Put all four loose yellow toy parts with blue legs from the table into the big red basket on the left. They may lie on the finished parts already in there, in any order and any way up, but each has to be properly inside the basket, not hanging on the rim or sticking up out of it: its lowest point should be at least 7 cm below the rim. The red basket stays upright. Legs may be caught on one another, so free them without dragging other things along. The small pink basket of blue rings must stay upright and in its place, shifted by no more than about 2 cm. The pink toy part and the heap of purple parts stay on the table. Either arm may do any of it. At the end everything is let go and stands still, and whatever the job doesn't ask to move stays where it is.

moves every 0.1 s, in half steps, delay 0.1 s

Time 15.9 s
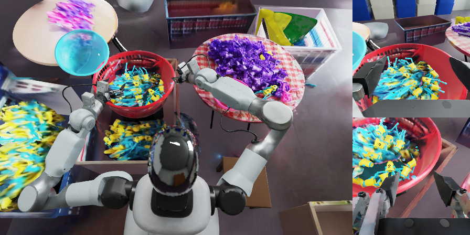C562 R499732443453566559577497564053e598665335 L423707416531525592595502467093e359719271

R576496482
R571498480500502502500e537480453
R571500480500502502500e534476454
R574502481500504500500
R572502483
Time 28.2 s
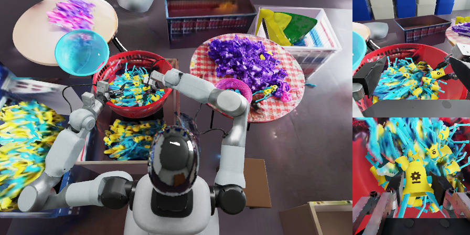C562 R452754435442574535522473594039e559668352 L423707416531525592595502467093e359719271

R473568509494502500490
R479568507
R488566509498500499490
R500562508497500497490e490556509
R497548505e496554507
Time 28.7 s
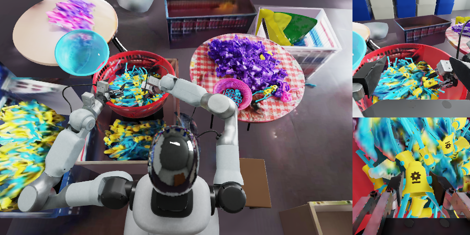C562 R447772438444577532521476595039e552682356 L423707416531525592595502467093e359719271

R492534502
R494528501498502500490
R494522501
R494518500
R496514501498500500490
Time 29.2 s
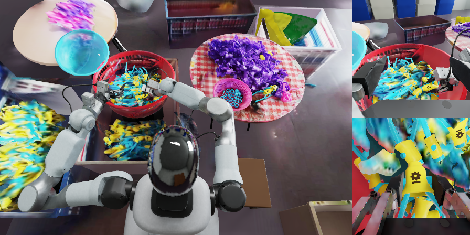C562 R447780439445577532522476595039e552692358 L423707416531525592595502467093e359719271

R496514501
R496516501
R496510499
R498506499498500500515
R498504499498500500515
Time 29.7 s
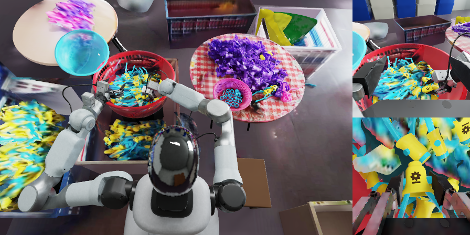C562 R446783439445578531521477595039e552697358 L423707416531525592595502467093e359719271

R498504499498500500514
R498502499500500500506
hold
hold
hold
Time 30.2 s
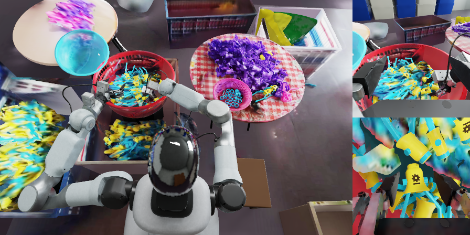C562 R446784439445578531521478595053e553698357 L423707416531525592595502467093e359719271

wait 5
R517468496500502502500
R532436490503506503500
R546400488503510505500
R546390478503508503500
R548386477503506503500
R548386477505508505500
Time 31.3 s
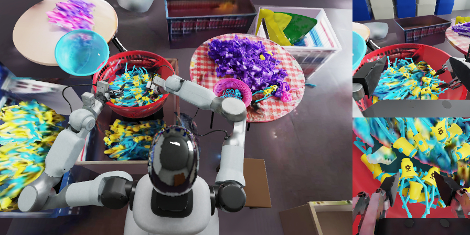C562 R457766437446576536529477593053e567689355 L423707416531525592595502467093e359719271

R555392480505510505500e566420467
R558396477503508505500e560410460
R579414488504514501500
R595434492500524502500
R585462493499524504500
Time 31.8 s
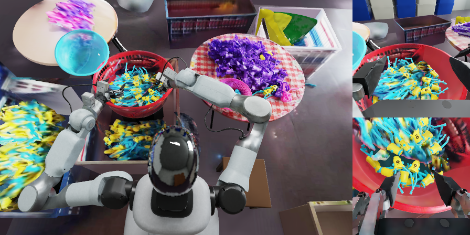C562 R474742433449573545541475588053e584673346 L423707416531525592595502467093e359719271

R571476496499522504500e544460462
R567490495497522503500e530452463
R575492503500524500500
R575500503499524502500
R572504500497522503500e529474468
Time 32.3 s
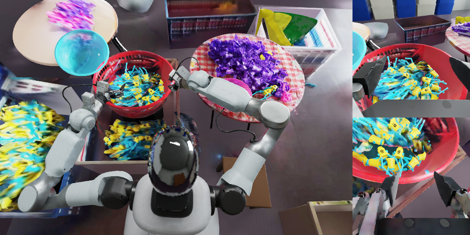C562 R493737434457572554560478577053e596667337 L423707416531525592595502467093e359719271

R573500502497522503500e520462466
R578498505499522502500
R578500505499524502500
R573502504497524503500e517472469
R571498502497522503500e508460469
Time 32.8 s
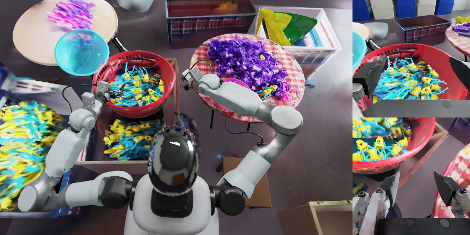C562 R512737435467573560576482563053e603663330 L423707416531525592595502467093e359719271

R578496507500522500500
R578500505499524502500
R573502504497524503500e511478472
R573500504499524502500e505470472
R578496507500524502500
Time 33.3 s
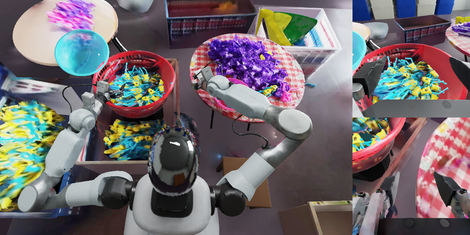C562 R530737436478573564587486546053e607658323 L423707416531525592595502467093e359719271

R578500505499522502500
R576500505497522503500e507484478
R574498506497524503500e501478479
R579494509499526502500
R578496507499524504500
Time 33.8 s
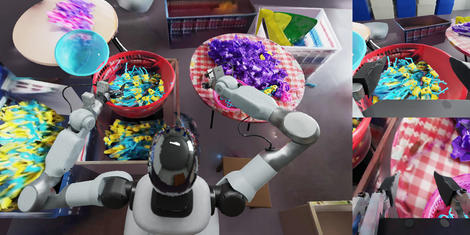C562 R549738437490574566595489528053e609654317 L423707416531525592595502467093e359719271

R581496508499524504500
R581496508499524502500e500484484
R577496509499524502500e495480487
R579494509499524502500
R581496508499526502500
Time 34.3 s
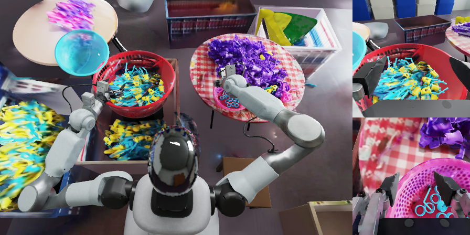C562 R567738438501576565599492508053e610653314 L423707416531525592595502467093e359719271

R581496508499526502500
R579496509499524502500
R581496508499524504500e499492494
R580496506499524504500e497492495
R581494508500524502500
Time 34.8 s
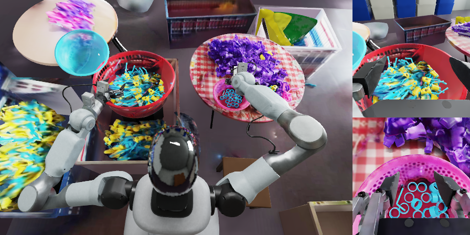C562 R584738439511577563599495489053e612653312 L423707416531525592595502467093e359719271

R579494509500526502500
R580498506499526502500
R580502506497524503500
R582502504497524503500
R582502504499526502500
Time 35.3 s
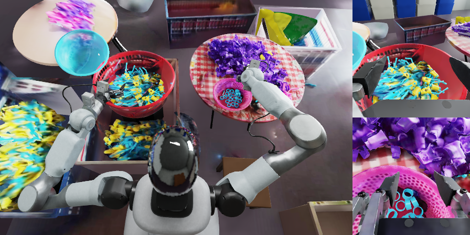C562 R605738440523579557594497467053e612654313 L423707416531525592595502467093e359719271

R580506504499524502500e514526507
R579508502499520502500e518532506
R577508503501518504500
R575508503500516502500
R574512499500514502500
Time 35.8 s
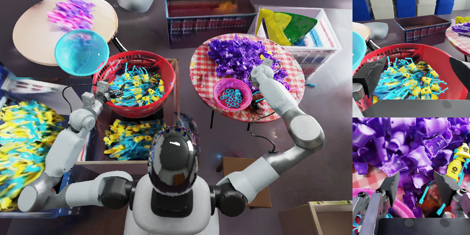C562 R624740440531580551587498451053e614659314 L423707416531525592595502467093e359719271

R578516496500514502500e515530502
R581518495499514502500e517534502
R572516498499514502500
R564512500500512500500
R547510498502508501500
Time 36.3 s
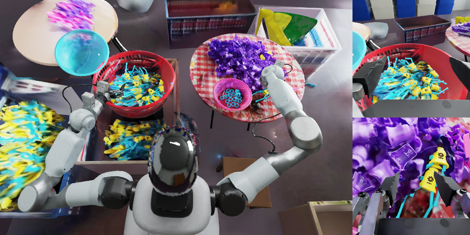C562 R641744440535581547581499441053e616664315 L423707416531525592595502467093e359719271

R539508498500506502500
R536508497500506500500
R531506498e507520502
R525506500500504500500e509520502
R520504499
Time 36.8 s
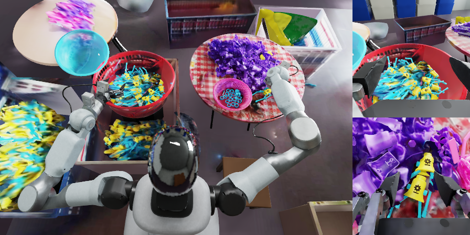C562 R649746439537581545579499438053e617667316 L423707416531525592595502467093e359719271

R517502502500504500500
R516502500
R515502500500504502500
R515502500
R511500501
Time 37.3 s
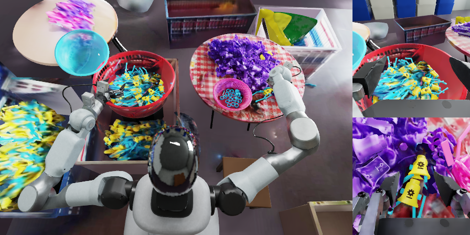C562 R653747439538581544577499436053e618669316 L423707416531525592595502467093e359719271

R504498501
hold
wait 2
R506512507500510500491
R514526513500520500491
R517542518500520498493
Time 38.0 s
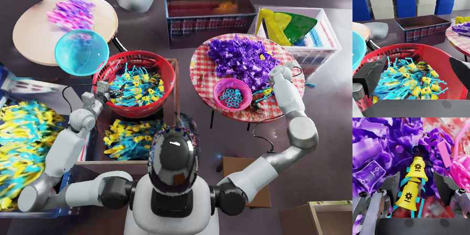C562 R655749440540581542573500432049e617671318 L423707416531525592595502467093e359719271

R524546521500518498500e484548541
R527544518500510500500e492552531
R521540519
R515522511500502500460
R505508503500502500460
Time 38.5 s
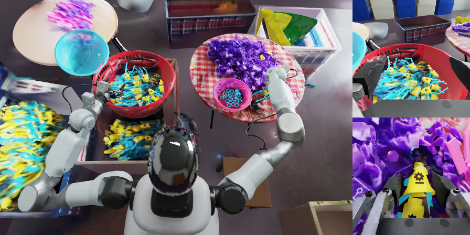C562 R660758444544581539567500426040e613679326 L423707416531525592595502467093e359719271

R501508496500500500466
R501508496500500500468
R499508496498500500468
R499508496498500500468
R501490496
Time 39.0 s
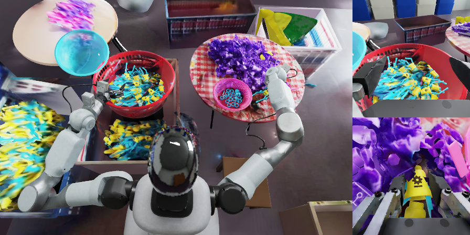C562 R660758445544581539567500425033e613679327 L423707416531525592595502467093e359719271

R499472496
R500438500e506492490
R499408504e506486490
R498394509
R502392508
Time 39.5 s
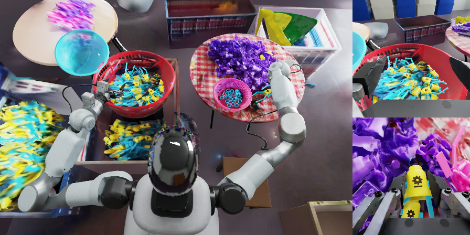C562 R660750443544582537567498426033e613678326 L423707416531525592595502467093e359719271

R500430508
R500468506
R500494502
R500494502
R500494502
R500494502
R500494502
R500496502
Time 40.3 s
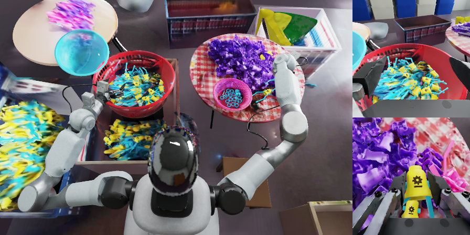C562 R660736444544581538567499425033e612674325 L423707416531525592595502467093e359719271

hold
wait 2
R472484503502494500490
R446470506504488499490
R450474505504488501490
R447480503504488501490
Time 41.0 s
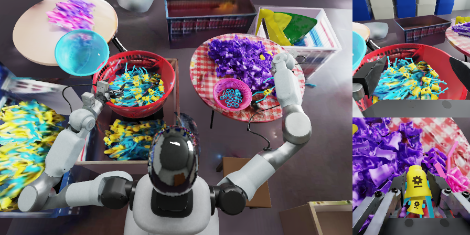C562 R655732445542580542570501428033e614672323 L423707416531525592595502467093e359719271

R442480500504488499490
R431474503504486499490
R425480505504484501490e514502482
R426486503504486501490e514506484
R426492503502486501490
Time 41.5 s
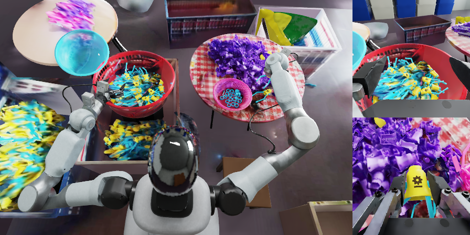C562 R640727446537579549577504436033e617670318 L423707416531525592595502467093e359719271

R424498503500486500490
R426500503502486501490
R426504501500486502490
R426506501500486502490
R424506501502486501490
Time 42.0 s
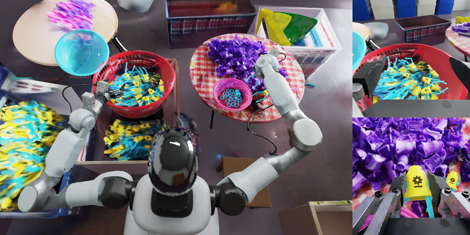C562 R622726446530579554584506446033e618669316 L423707416531525592595502467093e359719271

R424510501502486501490
R426510501500488502490
R426508501500488502490
R424510501500486502490
R424512501500486502490
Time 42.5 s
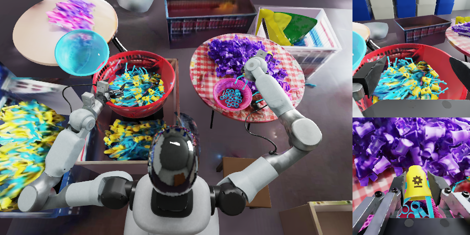C562 R604728447522578558589508455033e617669317 L423707416531525592595502467093e359719271

R423512499500486502490
R423512499500486502490
R426512501500488502490e495512514
R424514501500488502490e494512516
R426512501500486502490
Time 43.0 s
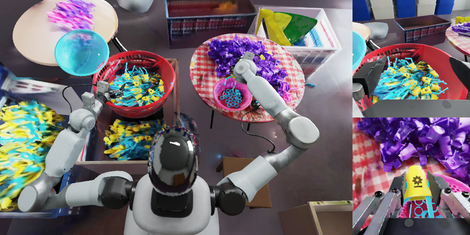C562 R588729447515578561593510464033e616669319 L423707416531525592595502467093e359719271

R425512499500486502490
R425512499500488502490
R426512501500488502490
R426512501500486502490
R425512499502486501490
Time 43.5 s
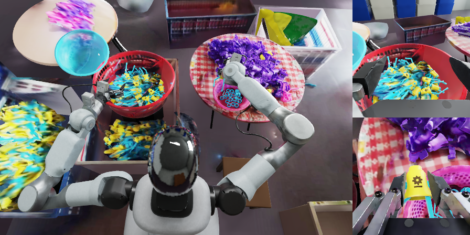C562 R568731448506577563596513475033e612670324 L423707416531525592595502467093e359719271

R427512498502488500490
R425512499500486500490
R424512501500486502490e484512525
R430512500500488502490e485516522
R427514498500488502490
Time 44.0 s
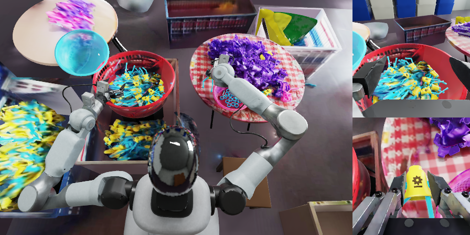C562 R550733448498576565598514486033e608670329 L423707416531525592595502467093e359719271

R424510501500486502490
R426512501500486502490
R430512500500488502490
R430512502502488501490
R430510502502488501490
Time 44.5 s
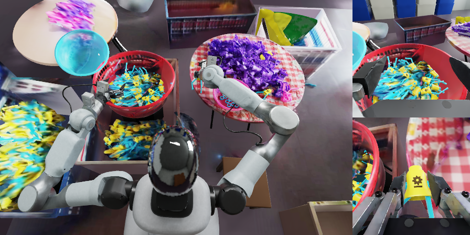C562 R531735448489576565599516498033e603672334 L423707416531525592595502467093e359719271

R430510502500488502490
R428510502500488502490
R430510502500488502490
R430510502500488502490
R431510503502488501490
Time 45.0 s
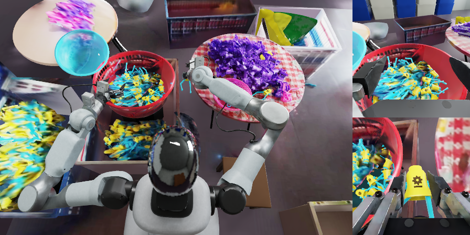C562 R513737449481575564598518509033e595672340 L423707416531525592595502467093e359719271

R432510501502488501490
R432512501500488502490
R428510502500488502490
R430510502500488502490
R430510502500488502490
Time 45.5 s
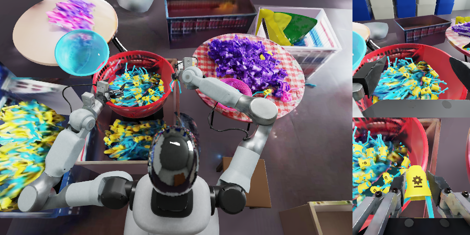C562 R495738449472573562596520520033e587674345 L423707416531525592595502467093e359719271

R431512503502488501490
R433512503502488501490
R432512501500490502490
R431510503500490502490
R430510502500488502490
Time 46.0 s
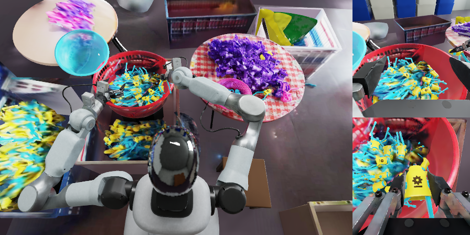C562 R477740449465572560593521530033e577676350 L423707416531525592595502467093e359719271

R435518502500486502490
R435524504502486501490e454508514
R436528502502488501490e454508514
R447542503500490500490
R453554504498492499490
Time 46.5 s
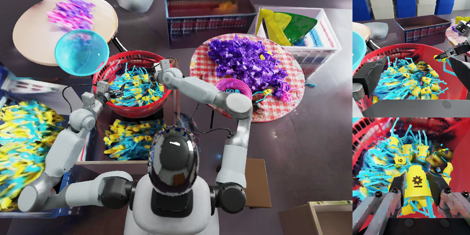C562 R460744449456570556588522541033e566678354 L423707416531525592595502467093e359719271

R462560504498494499490
R469566502498496499490
R482574503
R488576501495500497490
R494578500495500497490
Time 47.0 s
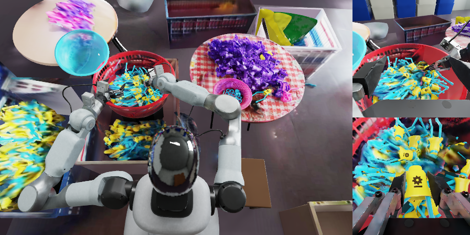C562 R451759450454571553587523545033e557686356 L423707416531525592595502467093e359719271

R500574502497500497490
R506572500
R504548501498502499490
R502540501e496534501
R502536500498500499490e496534501
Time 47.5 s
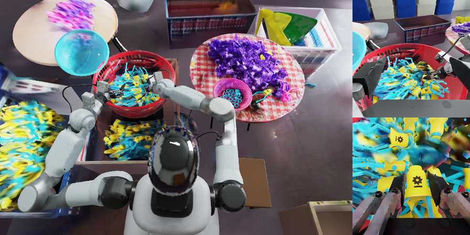C562 R451773450455573551587522544033e554693357 L423707416531525592595502467093e359719271

R501538496
R500526500
R500520500
R502522500
R502522500
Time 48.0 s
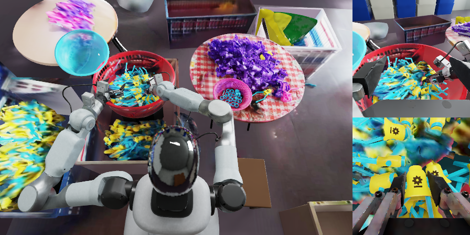C562 R450779450455574550587523544033e553698358 L423707416531525592595502467093e359719271

R502522500500500498490
R502516500
R502512500500500498522
R502512500500500498522
R501512498500500498520e502514500
